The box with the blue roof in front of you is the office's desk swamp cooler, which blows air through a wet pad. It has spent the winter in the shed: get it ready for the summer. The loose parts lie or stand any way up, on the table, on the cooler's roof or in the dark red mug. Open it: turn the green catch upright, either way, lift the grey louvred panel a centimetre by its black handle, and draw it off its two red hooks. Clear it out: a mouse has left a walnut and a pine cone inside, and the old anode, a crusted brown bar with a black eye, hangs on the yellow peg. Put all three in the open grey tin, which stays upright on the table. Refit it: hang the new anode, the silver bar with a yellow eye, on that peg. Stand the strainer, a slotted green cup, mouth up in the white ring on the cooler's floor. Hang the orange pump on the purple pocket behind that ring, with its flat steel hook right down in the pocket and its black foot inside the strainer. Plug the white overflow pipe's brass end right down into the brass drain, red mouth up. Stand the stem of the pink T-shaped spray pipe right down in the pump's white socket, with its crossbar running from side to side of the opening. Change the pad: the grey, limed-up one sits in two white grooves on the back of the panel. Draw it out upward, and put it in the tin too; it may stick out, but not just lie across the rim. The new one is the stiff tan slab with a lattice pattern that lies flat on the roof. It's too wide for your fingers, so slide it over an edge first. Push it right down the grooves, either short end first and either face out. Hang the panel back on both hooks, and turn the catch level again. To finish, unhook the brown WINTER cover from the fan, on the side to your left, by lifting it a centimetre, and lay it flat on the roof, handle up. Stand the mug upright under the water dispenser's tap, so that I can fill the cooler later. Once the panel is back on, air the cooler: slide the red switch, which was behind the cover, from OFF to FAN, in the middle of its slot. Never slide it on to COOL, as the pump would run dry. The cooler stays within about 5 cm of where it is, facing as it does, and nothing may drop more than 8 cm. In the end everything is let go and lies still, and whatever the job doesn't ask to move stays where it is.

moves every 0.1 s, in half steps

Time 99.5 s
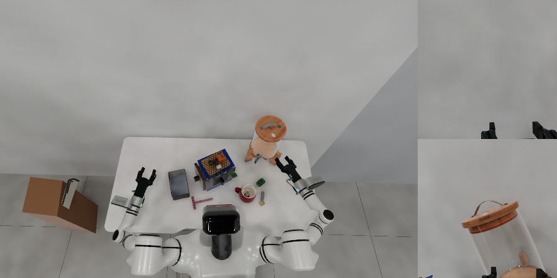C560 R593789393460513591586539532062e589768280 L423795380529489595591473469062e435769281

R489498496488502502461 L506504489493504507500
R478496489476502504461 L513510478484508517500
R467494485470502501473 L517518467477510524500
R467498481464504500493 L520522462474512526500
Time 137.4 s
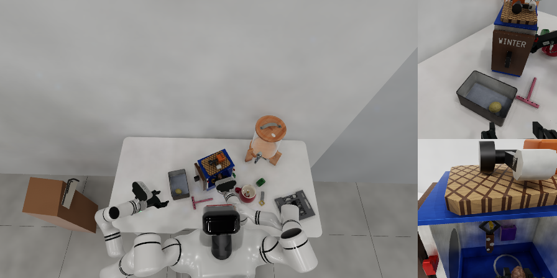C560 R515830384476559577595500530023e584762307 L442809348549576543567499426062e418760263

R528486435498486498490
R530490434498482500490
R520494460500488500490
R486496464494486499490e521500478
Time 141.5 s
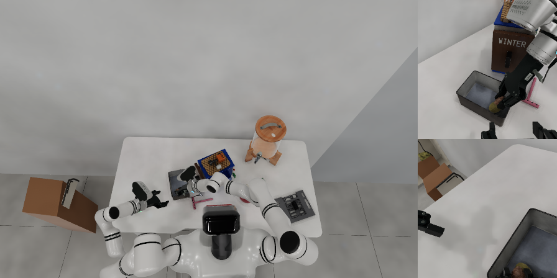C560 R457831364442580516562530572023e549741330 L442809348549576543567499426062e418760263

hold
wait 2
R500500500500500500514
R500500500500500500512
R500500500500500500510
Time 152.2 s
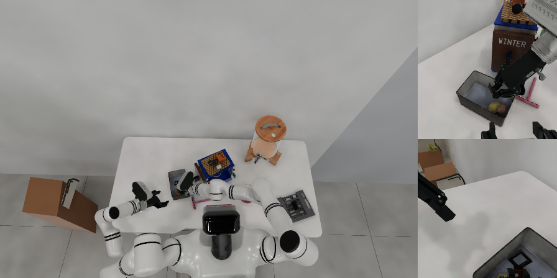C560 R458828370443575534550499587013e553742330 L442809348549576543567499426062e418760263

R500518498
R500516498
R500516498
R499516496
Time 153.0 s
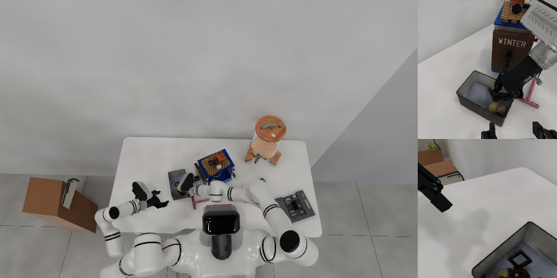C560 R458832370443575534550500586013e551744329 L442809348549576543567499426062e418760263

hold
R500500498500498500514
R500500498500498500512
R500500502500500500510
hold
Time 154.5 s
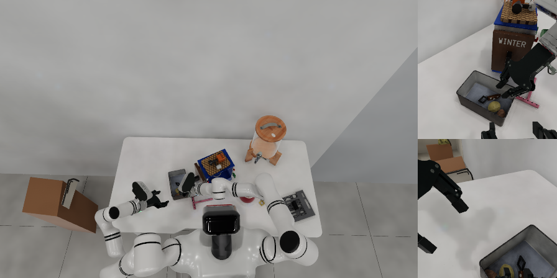C560 R462824365444578529541496591024e558736335 L442809348549576543567499426062e418760263

R544484473504482485500
R547484478506482485500e533474515
R556482471507476483500e539472514
R545484477502484488500
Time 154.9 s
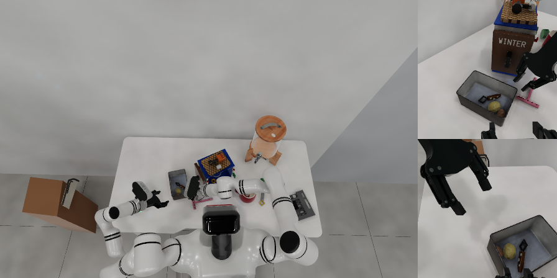C560 R472821359449583524525488596024e564730338 L442809348549576543567499426062e418760263

R550484482504484487500
R557480475505476483500
R550484482504480485500e531480505
R550484486504482487500e539488502
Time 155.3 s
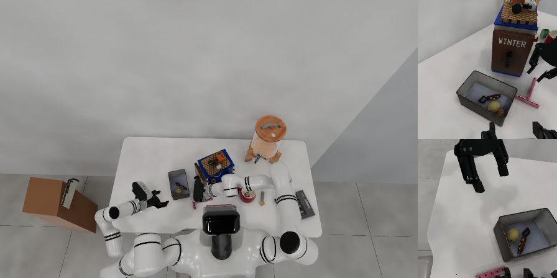C560 R482818354454587519509483598024e569723340 L442809348549576543567499426062e418760263

R561484478504478487500
R552486486504482489500
R555486489504482487500
R563482486506476485500e540476498
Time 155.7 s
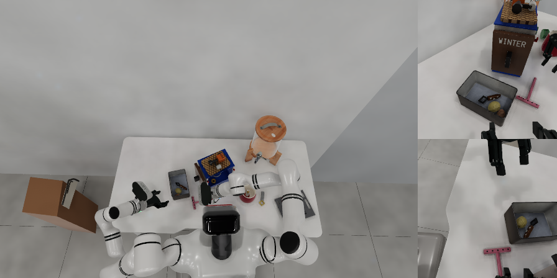C560 R493815351459590515491479597024e576717341 L442809348549576543567499426062e418760263

R555486491504482487500e540490496
R555488491502484489500
R565486490504476487500
R558488495504482489500
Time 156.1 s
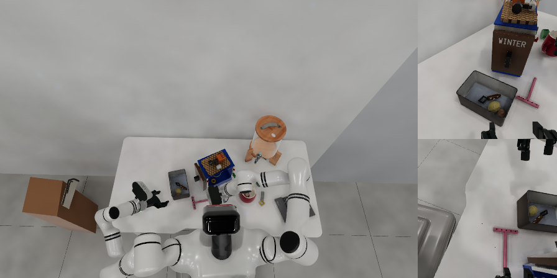C560 R505812349465593512474478594024e583712340 L442809348549576543567499426062e418760263

R558490497504482489500e539486490
R566488494506474487500e544488487
R560492496502482489500
R559494499503482491500
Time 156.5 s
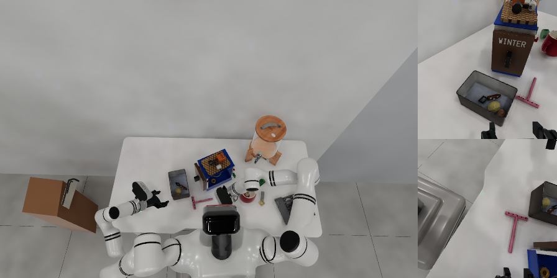C560 R516810348470595510457477587024e590709338 L442809348549576543567499426062e418760263

R567494500506478489500
R561496498504482489500
R559498501504480489500e534496484
R569500503506476487500e539498480
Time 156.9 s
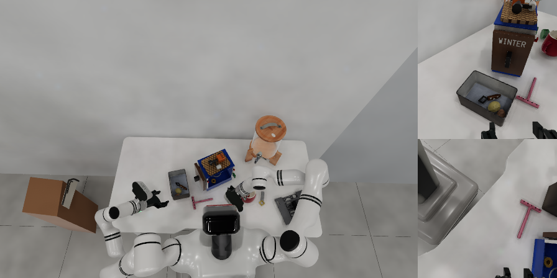C560 R528809348476597510441477577024e596706335 L442809348549576543567499426062e418760263

R561502500504484489500
R557502503504482489500
R567506503506476489500
R559508505504484489500
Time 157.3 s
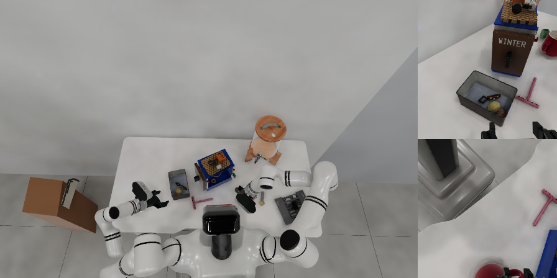C560 R541810349482598511428480566024e602704332 L442809348549576543567499426062e418760263

R559512505504482489500e527508481
R564514508508474487500e531512479
R560514507506484489500
R554516506504482489500
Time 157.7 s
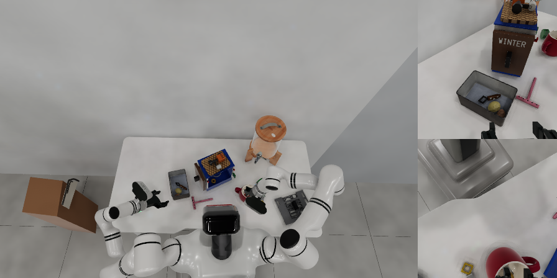C560 R552813350488598513417483553024e607705328 L442809348549576543567499426062e418760263

R562524508508476487500
R554522510506484489500
R550526506506482489500e522526482
R556534511508478487500e523536480
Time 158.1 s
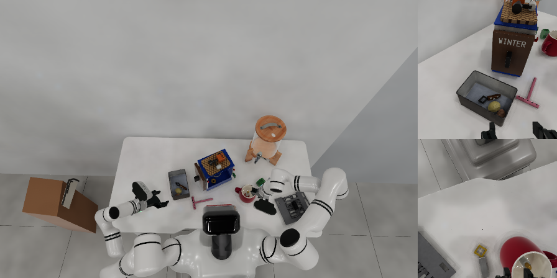C560 R563818353494598517408488537024e610707326 L442809348549576543567499426062e418760263

R551532504506484487500
R545534505506484487500
R541538506508482487500
R541538504506484489500e515542479
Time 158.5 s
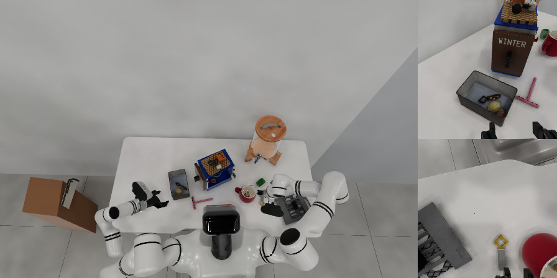C560 R572825354501597522403496524024e612712324 L442809348549576543567499426062e418760263

R525524502503490493500e517538477
R519522503501498496500
R511524504502496498500
R511524504502496498500
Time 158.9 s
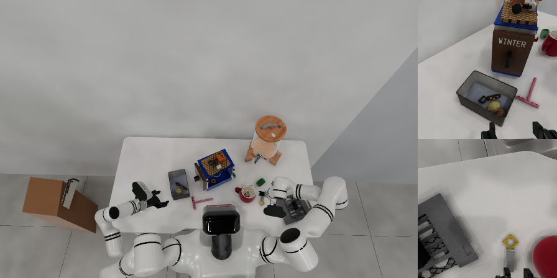C560 R575829355503597524402498520024e614718321 L442809348549576543567499426062e418760263

R510520500
R507516503502498498500e504528487
R507514503e504530485
R506516501500500498500
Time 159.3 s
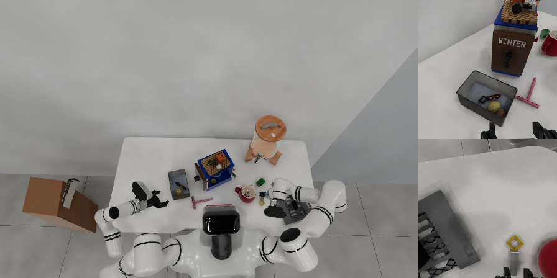C560 R576833356504597525402499518024e614722319 L442809348549576543567499426062e418760263

R508514501
R506512501502498498500
R504506499
hold
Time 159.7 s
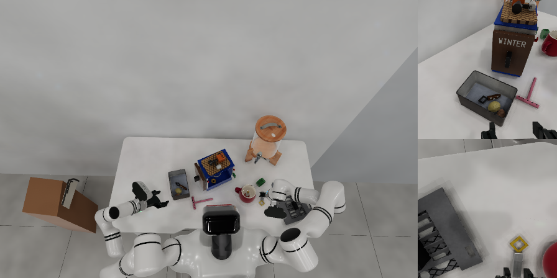C560 R577834356505597525401500517024e614724319 L442809348549576543567499426062e418760263

hold
hold
R500500500500500500527
R500500500500500500527
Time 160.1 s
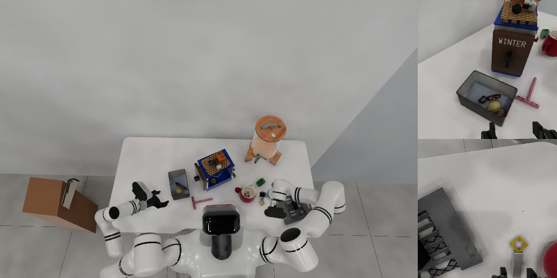C560 R577834356505597526402500517041e614724319 L442809348549576543567499426062e418760263

R500500500500500500516
hold
hold
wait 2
R501518504500502500500
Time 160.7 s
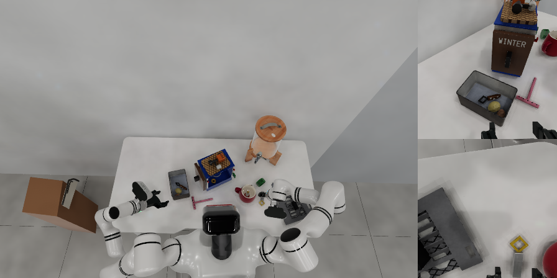C560 R577835357505597526402500518050e613724319 L442809348549576543567499426062e418760263

R501532506
R503534504
R503526504500502500500
R503520506e498526488
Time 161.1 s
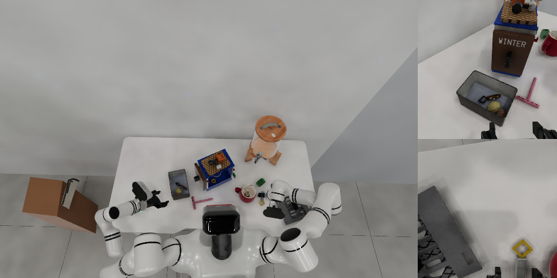C560 R578841358505597526402500518050e612729319 L442809348549576543567499426062e418760263

R501516504e498524488
R502516502
R503516504
R501514506
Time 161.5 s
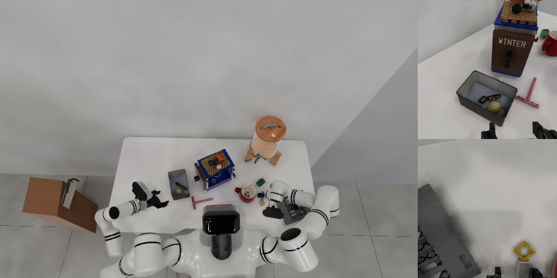C560 R578844358505597526402500519050e611732317 L442809348549576543567499426062e418760263

R503514504
R502508502
R502504502
hold
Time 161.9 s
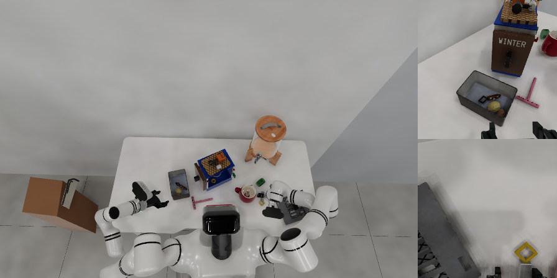C560 R578845359505597526402500519050e611733317 L442809348549576543567499426062e418760263

hold
R500500500500500500460
R500500500500500500460
R500500500500500500463
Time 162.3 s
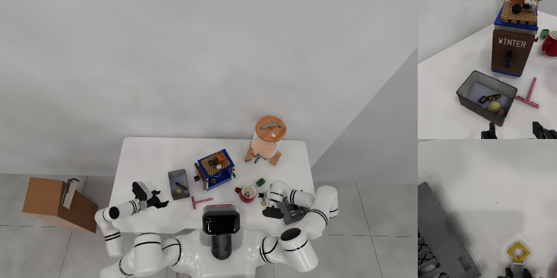C560 R578845359505597526402500519017e611733317 L442809348549576543567499426062e418760263

R500500500500500500483
R500500500500500500486
R500500500500500500486
R500500500500500500486
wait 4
R497476496501506504490
R493450493502512510490
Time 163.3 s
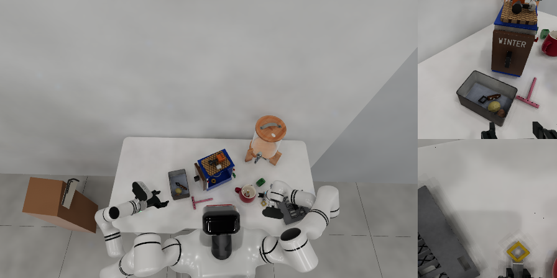C560 R577842358503597526402498522016e612732316 L442809348549576543567499426062e418760263

R490462489505520517490
R489486483507528521490
R486498474506530523490
R482496477506528523490
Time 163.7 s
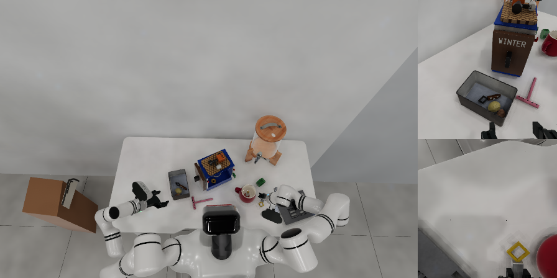C560 R574839355494595530410482540016e618731308 L442809348549576543567499426062e418760263

R484496478506530523490
R482496478504530524490
R480496477504530524490
R478494479504530524490e511528429
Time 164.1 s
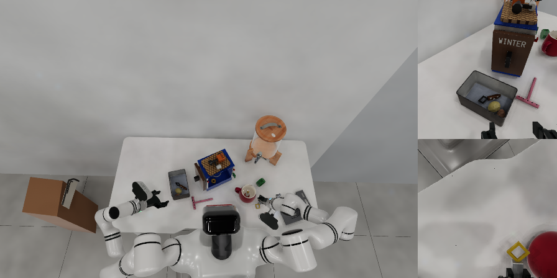C560 R570838351485592535425466557016e622735296 L442809348549576543567499426062e418760263

R476494477502530526490
R476492479502532526490
R476492479502532524490
R473490480502530524490
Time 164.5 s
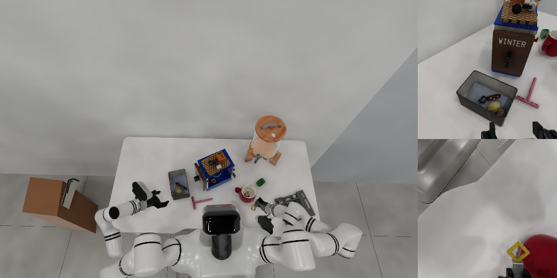C560 R565836347478589541446454571016e622740283 L442809348549576543567499426062e418760263

R473490482502530526490
R473490484500530526490
R473490486500532524490
R470488489500532524490
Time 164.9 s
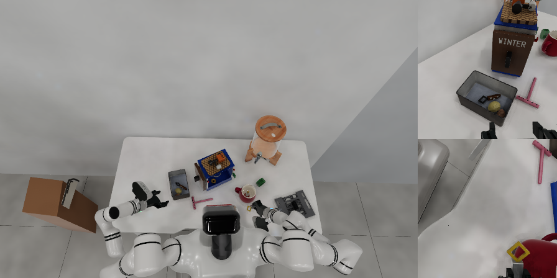C560 R559834344472584546472447580016e618745270 L442809348549576543567499426062e418760263

R468488489500530526490
R468486491500530526490
R469486495500530528490
R467486497500530528490
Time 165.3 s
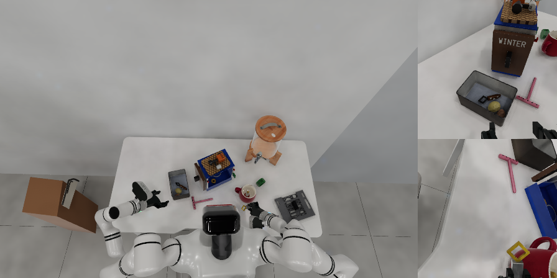C560 R552832342466578553500444583016e612749259 L442809348549576543567499426062e418760263

R467488499498528527490
R466488501498528527490
R465486508498528529490
R465488508499528531490
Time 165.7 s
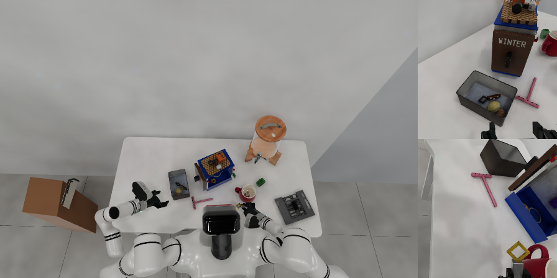C560 R544829343462571559527448581016e604752251 L442809348549576543567499426062e418760263

R465488512501526530490
R461488512499526531490
R460488518499524531490
R457488523499524533490
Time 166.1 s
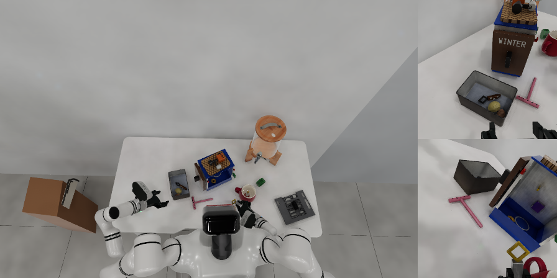C560 R536826346458562566552457574016e597755248 L442809348549576543567499426062e418760263

R458488527499522533490
R456488529499520535490
R455488536501520534490
R452488540501518534490e476526526
